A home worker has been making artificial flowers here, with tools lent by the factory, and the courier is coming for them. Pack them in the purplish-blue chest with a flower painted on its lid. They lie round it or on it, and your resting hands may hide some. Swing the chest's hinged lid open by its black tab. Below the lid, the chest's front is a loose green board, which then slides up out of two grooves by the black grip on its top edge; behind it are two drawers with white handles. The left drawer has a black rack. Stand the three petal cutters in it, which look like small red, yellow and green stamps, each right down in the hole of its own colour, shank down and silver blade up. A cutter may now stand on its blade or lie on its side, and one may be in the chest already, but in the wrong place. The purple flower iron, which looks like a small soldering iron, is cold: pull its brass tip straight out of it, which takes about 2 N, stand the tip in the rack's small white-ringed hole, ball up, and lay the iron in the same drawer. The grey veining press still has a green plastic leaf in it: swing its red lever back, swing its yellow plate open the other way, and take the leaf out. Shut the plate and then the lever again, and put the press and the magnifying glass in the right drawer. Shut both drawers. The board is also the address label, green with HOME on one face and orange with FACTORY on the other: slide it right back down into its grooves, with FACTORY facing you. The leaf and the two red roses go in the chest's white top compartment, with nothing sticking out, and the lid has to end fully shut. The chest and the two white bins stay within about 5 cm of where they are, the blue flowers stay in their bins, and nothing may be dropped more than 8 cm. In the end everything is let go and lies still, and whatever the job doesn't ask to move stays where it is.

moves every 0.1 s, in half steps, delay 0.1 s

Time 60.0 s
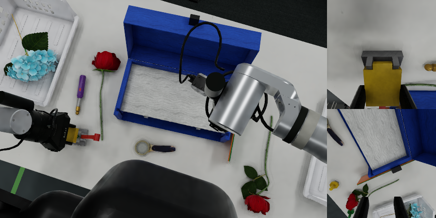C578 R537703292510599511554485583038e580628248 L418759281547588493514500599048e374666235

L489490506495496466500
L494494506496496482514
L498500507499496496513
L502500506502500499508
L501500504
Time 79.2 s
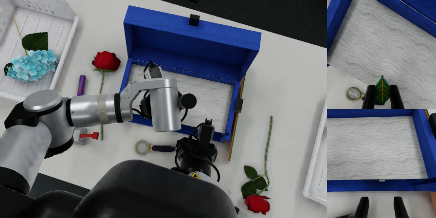C578 R522750279514575565598500479038e565683203 L492739303494598520595499531022e433671278

L499530498
L499532496e506500500
L499532496e506500500
L498528501
L500528500
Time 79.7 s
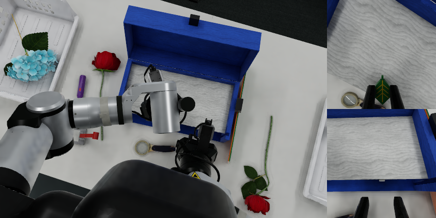C578 R522750279514575565598500479038e565683203 L492747303494598520595499531022e433672277

L501528497
L499516498498500501514
L499506498498500501514
L501502497500500500510
hold
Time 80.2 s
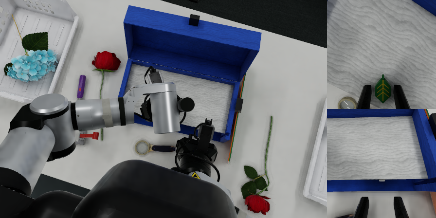C578 R522750279514575565598500479038e565683203 L492750303494598519595500531035e434673277

hold
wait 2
L500474500
L500450500
L499442504
L498446507501496497500
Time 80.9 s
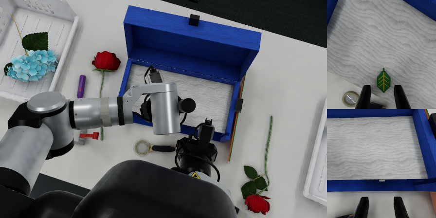C578 R522750279514575565598500479038e565683203 L492743301493598519595500530035e432672278

L492452507501490497500
L485454507501488497500
L471440503502478493500
L460428498501470491500
L453424496501468489500e443468524
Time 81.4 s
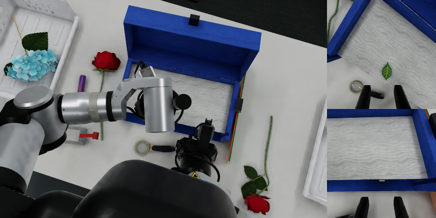C578 R522750279514575565598500479038e565683203 L486729301494598519589496545035e426668281

L453422496501466489500e444458530
L451420503504470492500
L456418501503470491500
L473452502503482495500
L491484505e489480512
